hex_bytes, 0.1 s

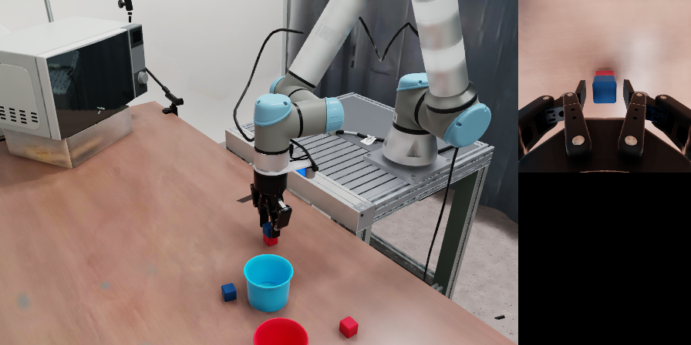R 26 668 900, 0 100 0, -50 0 86, 48. Camera 713, 0 50 87, 100 0 0

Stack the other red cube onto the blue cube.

8048007D08008008005B6
